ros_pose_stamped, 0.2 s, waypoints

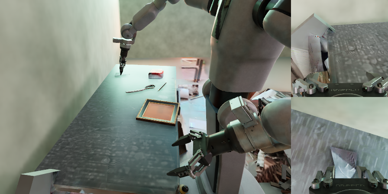R 528 -571 19, 23 4 -97, 17 -98 0, 48. L 295 334 130, 78 -22 -59, -26 -96 1, 102. Camera 367 689 531, -2 -87 -50, -100 2 0
right_pose: {position: {x: 0.5277, y: -0.5713, z: 0.0191}, orientation: {x: -0.989, y: -0.086, z: -0.116, w: 0.012}}
right_gripper: {position: 0.0476}
left_pose: {position: {x: 0.2951, y: 0.3339, z: 0.1301}, orientation: {x: 0.885, y: -0.116, z: 0.447, w: 0.063}}
left_gripper: {position: 0.1018}

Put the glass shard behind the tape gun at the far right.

right_pose: {position: {x: 0.5306, y: -0.5728, z: 0.0139}, orientation: {x: -0.989, y: -0.087, z: -0.118, w: 0.008}}
right_gripper: {position: 0.0616}
